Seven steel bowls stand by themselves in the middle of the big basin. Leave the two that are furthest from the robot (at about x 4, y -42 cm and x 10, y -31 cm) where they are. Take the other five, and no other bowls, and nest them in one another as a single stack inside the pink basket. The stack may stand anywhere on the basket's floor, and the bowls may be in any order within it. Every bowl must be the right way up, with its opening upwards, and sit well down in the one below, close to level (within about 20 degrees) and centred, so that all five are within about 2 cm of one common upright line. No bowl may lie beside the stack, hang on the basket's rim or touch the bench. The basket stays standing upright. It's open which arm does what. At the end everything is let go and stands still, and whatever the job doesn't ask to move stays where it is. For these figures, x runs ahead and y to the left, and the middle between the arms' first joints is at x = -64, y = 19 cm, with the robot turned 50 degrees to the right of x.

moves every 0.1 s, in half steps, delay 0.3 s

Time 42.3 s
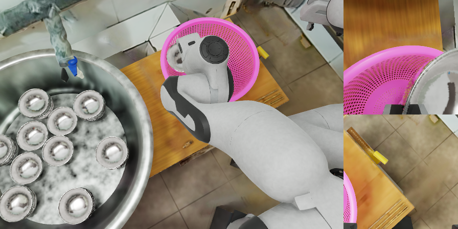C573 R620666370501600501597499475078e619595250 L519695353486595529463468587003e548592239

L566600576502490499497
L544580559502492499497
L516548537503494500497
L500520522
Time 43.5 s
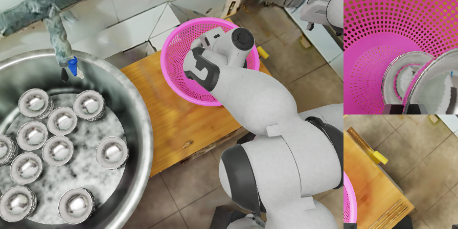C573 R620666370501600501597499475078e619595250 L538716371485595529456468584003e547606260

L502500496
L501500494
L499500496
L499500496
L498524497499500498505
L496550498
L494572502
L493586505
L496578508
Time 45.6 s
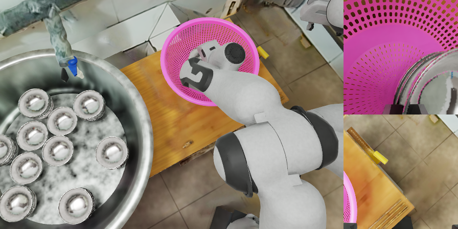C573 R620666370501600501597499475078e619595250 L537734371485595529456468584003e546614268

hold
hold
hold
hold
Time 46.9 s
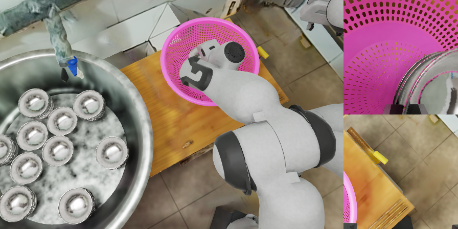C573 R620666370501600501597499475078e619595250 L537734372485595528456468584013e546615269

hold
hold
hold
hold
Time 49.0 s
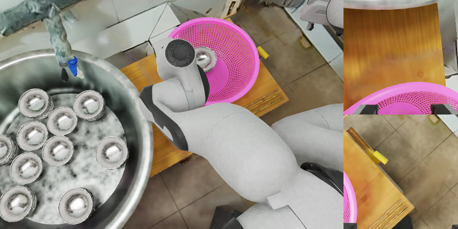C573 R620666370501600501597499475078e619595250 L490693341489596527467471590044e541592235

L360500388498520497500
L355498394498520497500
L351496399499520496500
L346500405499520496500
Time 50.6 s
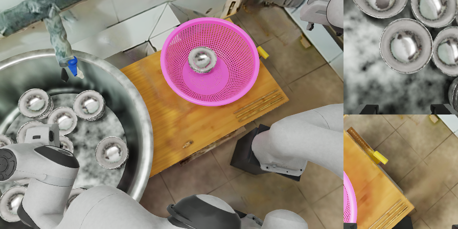C573 R620666370501600501597499475078e619595250 L400711275499598519496481598044e503615222

L444548490504510499500
L463520499504508502500
L476502504504508502500
L485494503503506500500
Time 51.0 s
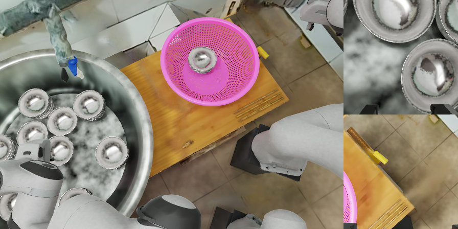C573 R620666370501600501597499475078e619595250 L390723270501598519500481598044e494626222

L490496502503506500500
L491500504503506500500
L493502505
L495504503
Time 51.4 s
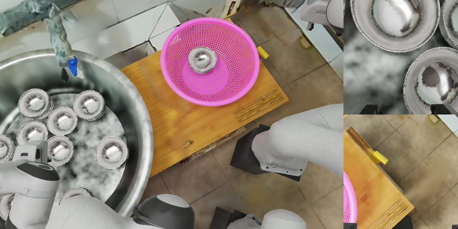C573 R620666370501600501597499475078e619595250 L388723270501598520501480598044e492630222

L500504503
hold
hold
hold
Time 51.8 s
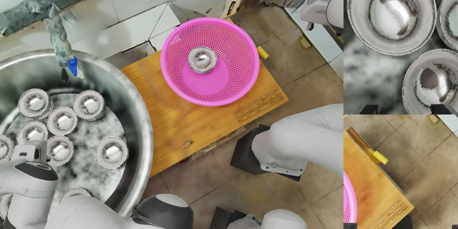C573 R620666370501600501597499475078e619595250 L387724270501598520503480598044e492631222

L500496497
hold
hold
hold
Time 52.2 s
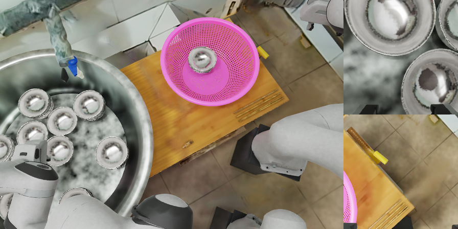C573 R620666370501600501597499475078e619595250 L387724270501598521503479598044e492631222

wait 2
L500528507
L498556514
L497576519
L492588523
L487582524
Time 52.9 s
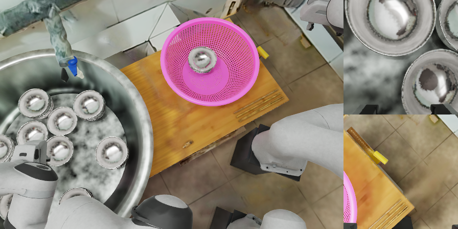C573 R620666370501600501597499475078e619595250 L387725270502598521503479598044e491632222

L486572522
L484550516499500506495
L484532511497500507495
L483516507497500507495
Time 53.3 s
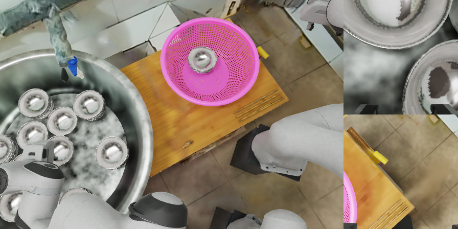C573 R620666370501600501597499475078e619595250 L389737273504598521503478598044e489638223

L483508504497500507495
L485506503497500507495
L488506504497500507495
L490508502497500507495
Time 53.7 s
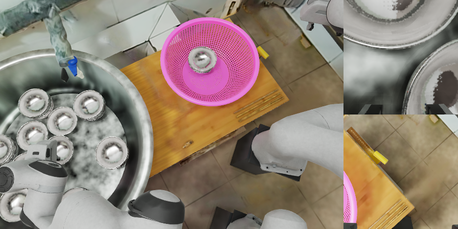C573 R620666370501600501597499475078e619595250 L388740274504598522503478598032e488641224

L492508503498500504495
L494506502498500504495
L496504501498500501495
L497500500498500501495
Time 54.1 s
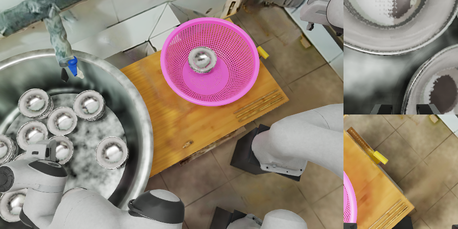C573 R620666370501600501597499475078e619595250 L387740274502598521503479598018e488642224

L499500498500500500495
L500500497500498500495
L502500499500498500495
L503502498500498500495
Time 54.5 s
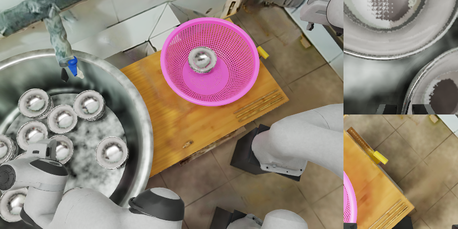C573 R620666370501600501597499475078e619595250 L387741274501598521504479598008e488643225

L503504498499498498495
L503504498499498498509
L503504498
L503504498
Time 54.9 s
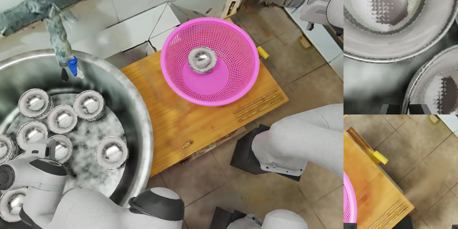C573 R620666370501600501597499475078e619595250 L386740274500598521504479598007e488643225

L507478493502498499490
L511454488504500499493
L512404489518498497493
L515356494528498495494
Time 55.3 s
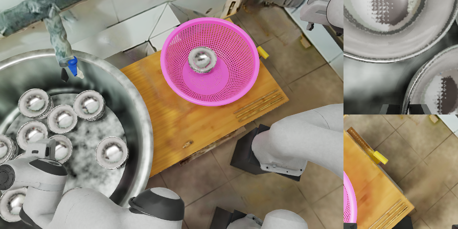C573 R620666370501600501597499475078e619595250 L386740274500598521504479598007e488642224

L545320512527496496495
L576300532519496496495
L618306557509494496495
L649320577505492494495
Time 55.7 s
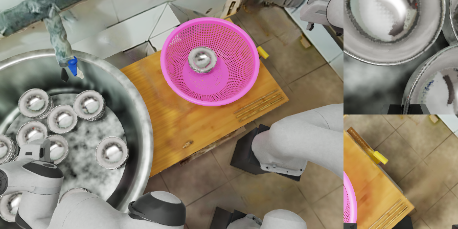C573 R620666370501600501597499475078e619595250 L385725274498596529499471596005e492632222

L674350588503488493495
L687374589501488494495
L694404589500486497495
L698424588500484500495
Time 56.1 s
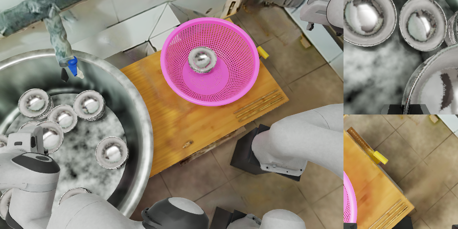C573 R620666370501600501597499475078e619595250 L397703285498595532496467594005e501617222

L700444587500484500495
L700458587500484500495
L698470588500484500495
L693478587501482502495
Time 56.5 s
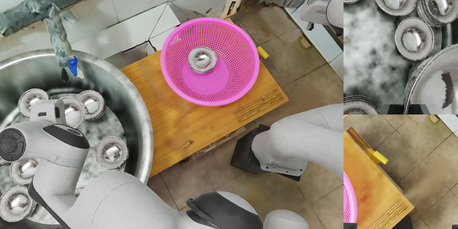C573 R620666370501600501597499475078e619595250 L421691301497595532489468594005e516602225

L691482588501482502495
L687484586501484502495
L684484586500484503495
L679484585500484503495
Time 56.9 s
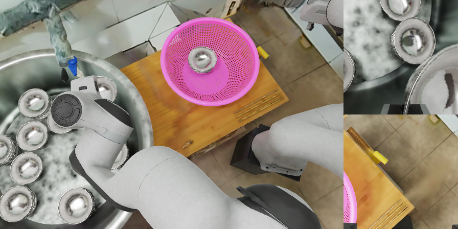C573 R620666370501600501597499475078e619595250 L448689318495595532481468593005e529594228

L676486587500484503495
L674490588501484504495
L671500588501484504495
L670510589501484504495
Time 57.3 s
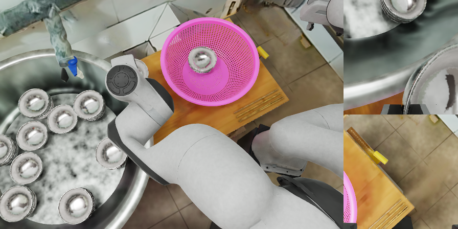C573 R620666370501600501597499475078e619595250 L475689334493595531473468591005e538591232

L665526590500484503495
L657540592501484502495
L647562595501484502495
L639578601503484500495
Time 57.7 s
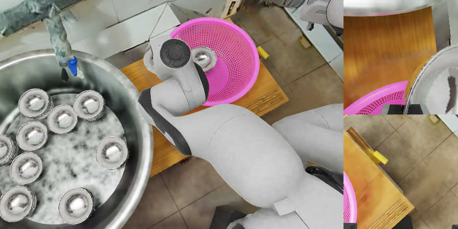C573 R620666370501600501597499475078e619595250 L501691349489595530467468589005e544592238

L623592599503486500495
L612600597503486500495
L581586580503488500495
L554568567503490500495
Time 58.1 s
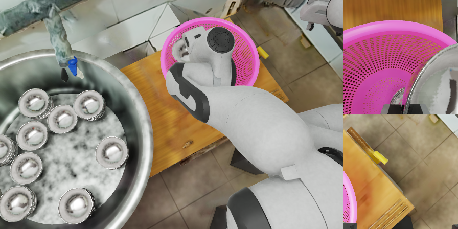C573 R620666370501600501597499475078e619595250 L526701361487595529460469586005e547596247

L523536547503494500495
L501510533
L490492521
L489484515
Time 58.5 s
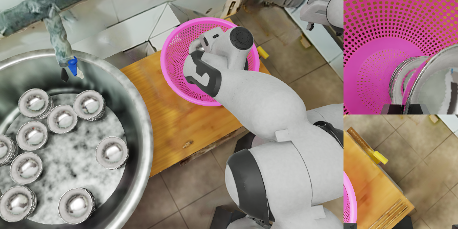C573 R620666370501600501597499475078e619595250 L539715370486595527455470584005e549604259

L494484512
L498486511
L500488507
L502492503
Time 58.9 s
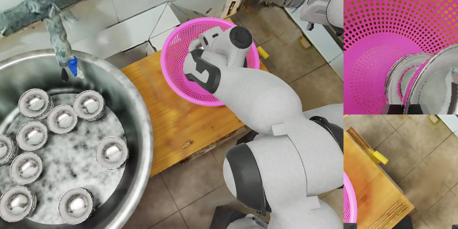C573 R620666370501600501597499475078e619595250 L537715372486595528455469584005e549605261

L503496500
hold
hold
hold
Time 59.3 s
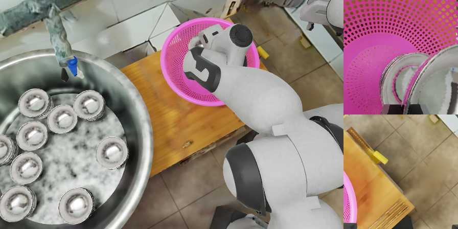C573 R620666370501600501597499475078e619595250 L537714373485595529455468583005e549605261

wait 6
L499524498500500500505
L501546502
L501568502
L502584506
L500578510
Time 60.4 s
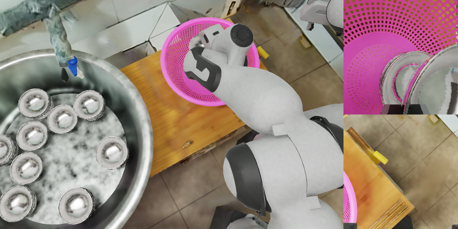C573 R620666370501600501597499475078e619595250 L538715373485595528455468583005e549606262

L498566511
L496552515
L494544516
L494530516
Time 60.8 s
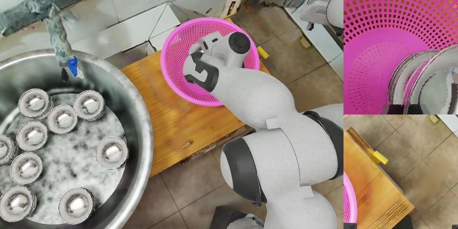C573 R620666370501600501597499475078e619595250 L538725371486595527455469584005e549610265

L494520516
L493514515
L495510513
L494510512
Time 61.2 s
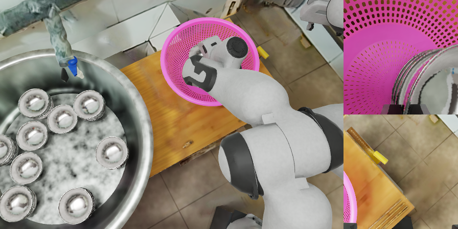C573 R620666370501600501597499475078e619595250 L538729372486595527455469584005e549612267

L495510511
L497510510
L497508507
L499504506
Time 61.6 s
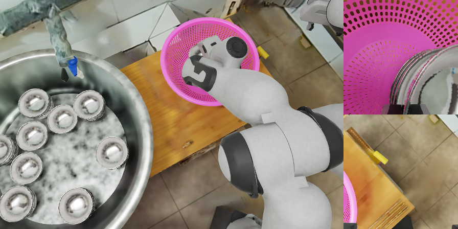C573 R620666370501600501597499475078e619595250 L538730372485595528455468584005e549613268

hold
hold
hold
hold
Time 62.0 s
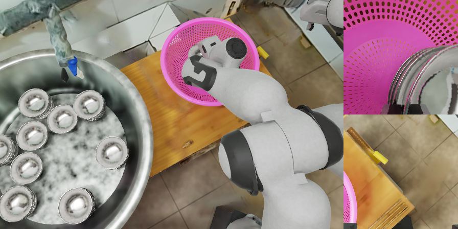C573 R620666370501600501597499475078e619595250 L538731373485595529455468583005e549614269

hold
L499498498498500501539
L499498498498500501539
L499500498498500501529
L502500496498500501507
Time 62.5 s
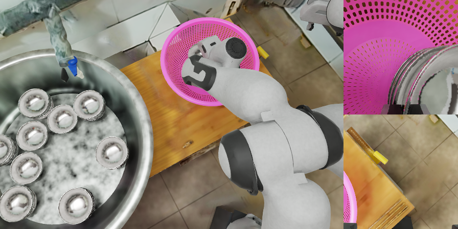C573 R620666370501600501597499475078e619595250 L538731374485595529455467583015e549614269

L502502496
L502502496
L502502496
L502502496
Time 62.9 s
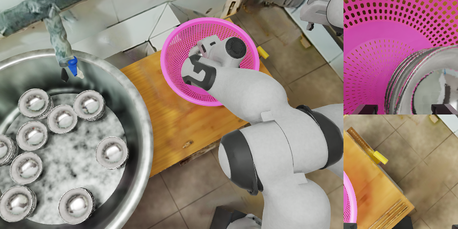C573 R620666370501600501597499475078e619595250 L537731374485594529455467583043e549614269

L499502496
hold
hold
L503470490
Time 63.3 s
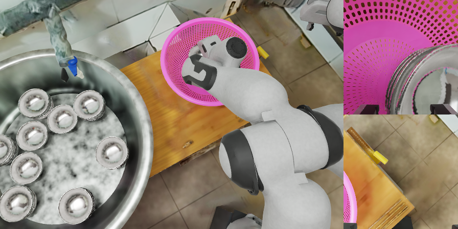C573 R620666370501600501597499475078e619595250 L538731374485595529455467583043e549614269

L509442484
L492392471
L476352458
L436338433
L401342411
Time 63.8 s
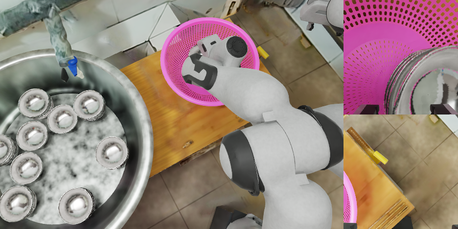C573 R620666370501600501597499475078e619595250 L537727374483594529455467583043e549611266

L370370391
L356396378498504497500
L352426376498506497500
L355444377498506497500
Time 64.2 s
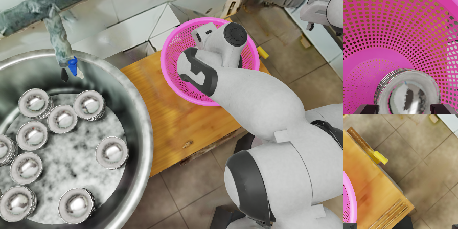C573 R620666370501600501597499475078e619595250 L524704368482594529454466582043e548601254

L356460381498506497500
L355470384498506497500
L353480388500508497500
L353488391500508497500
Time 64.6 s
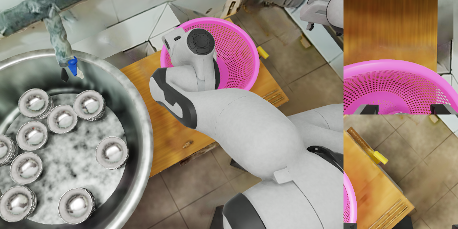C573 R620666370501600501597499475078e619595250 L498694352482594528454467582043e544594242

L351492395500506497500
L350494397500506497500
L346498405500506497500
L340500414502506499500
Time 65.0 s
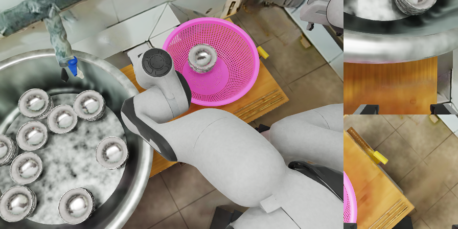C573 R620666370501600501597499475078e619595250 L472693335483595527454468583043e539593236

L332514424503506498500
L328530432503506498500
L325550442505508497500
L322566451505508497500
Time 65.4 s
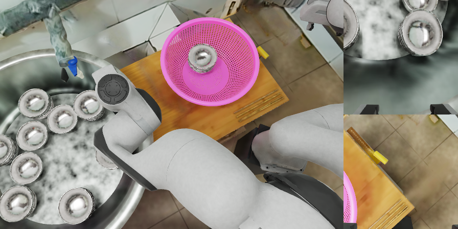C573 R620666370501600501597499475078e619595250 L449692319482595526454468583043e532594232

L323586463505506497500
L322600473505506497500
L336612488505506497500
L344618500506506498500
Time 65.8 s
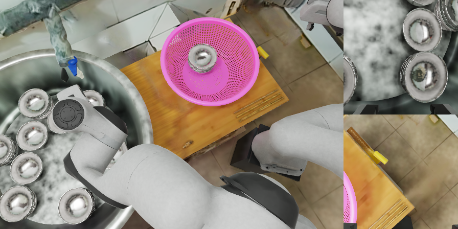C573 R620666370501600501597499475078e619595250 L424700307482595526454469583043e519603232

L373602511506506498500
L398580515507506500500
L431546517507506500500
L455516517507504500500
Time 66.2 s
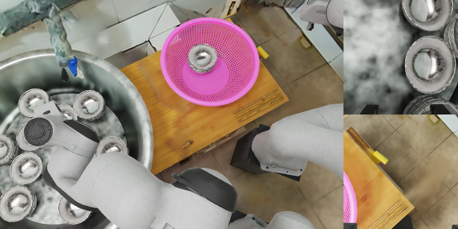C573 R620666370501600501597499475078e619595250 L403716302484595525454470584043e504618235

L472498512507504500500
L482488510506504501500
L489488508506504501500
L492492506504504499500
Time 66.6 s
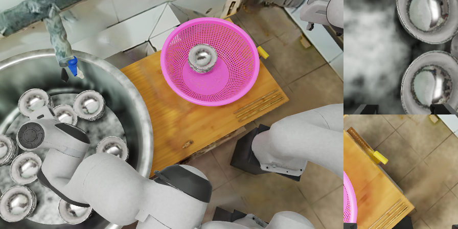C573 R620666370501600501597499475078e619595250 L396723303484595526454470584043e498628237

L493496505504504499500
L495500503
hold
hold
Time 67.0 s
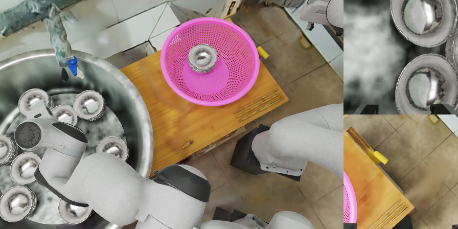C573 R620666370501600501597499475078e619595250 L395722304484595527455469584043e498629237

hold
hold
hold
hold
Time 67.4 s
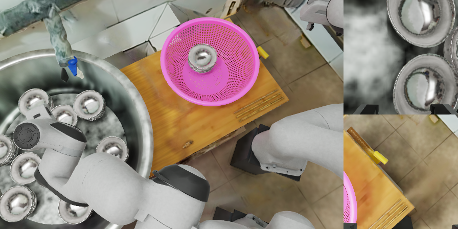C573 R620666370501600501597499475078e619595250 L394722304484595528456468584043e497630237

hold
hold
L504520502
L502540503502500499500
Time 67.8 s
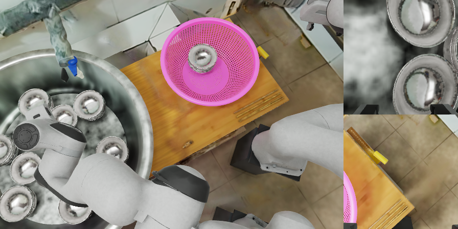C573 R620666370501600501597499475078e619595250 L395723304484595528456468584043e497631237

L502562506
L500578510
L494574512
L489566515504498502500
L485552518
L485542520
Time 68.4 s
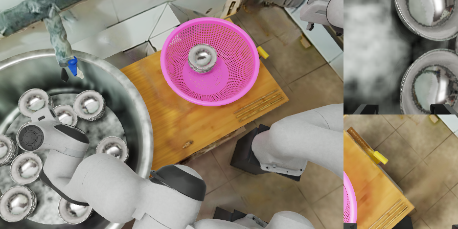C573 R620666370501600501597499475078e619595250 L396733305487595528455469584043e495635238

L485528518502500506495
L487520516502500506495
L490512514502500506495
L491506511501500504495
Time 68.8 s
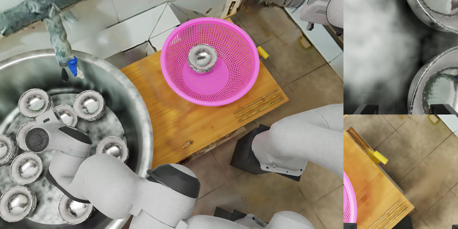C573 R620666370501600501597499475078e619595250 L395739306487595529455469584041e494640238

L492502510501500504495
L494502509501500504495
L496502508501500504495
L499502508501500504495
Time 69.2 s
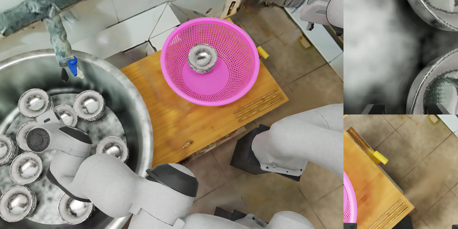C573 R620666370501600501597499475078e619595250 L394740306487595529455468583026e493642239

L497502507501500504495
L499502506500500503495
L498502501500500503495
L496500498498498501495
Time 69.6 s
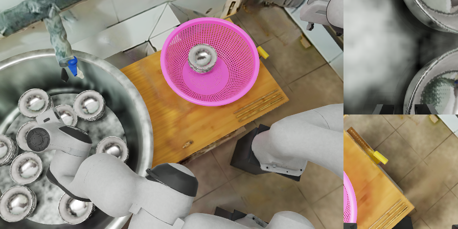C573 R620666370501600501597499475078e619595250 L394740307486594530455467583020e493643239

L497500495498498501495
L498500497498500501496
hold
hold
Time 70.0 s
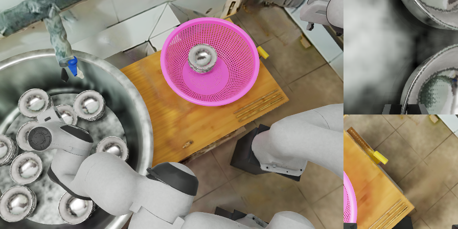C573 R620666370501600501597499475078e619595250 L394740308485594530456467583003e493643240

L502500499500500500509
L503476493500500500490
L504452488
L505404487497498500497
L512360486
L552332473
